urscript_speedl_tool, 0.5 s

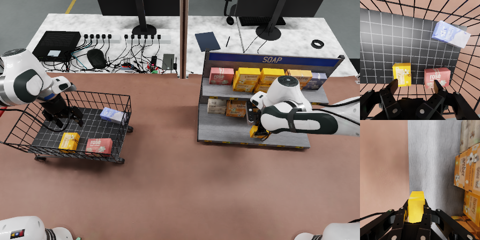R 385 888 504, -1 100 0, 6 0 100, 34. L -465 764 455, 13 98 -16, 99 -13 -1, 89. Camera 1011, 0 84 54, 100 0 0

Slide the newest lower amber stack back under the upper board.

speedl(in_tool([-0.001, 0.001, 0.024, -0.01, 0.00, 0.00]), a=5) # right
rq_move(255) # right
speedl(in_tool([0.005, -0.037, 0.021, 0.09, -0.01, 0.00]), a=5) # left
rq_move(0) # left
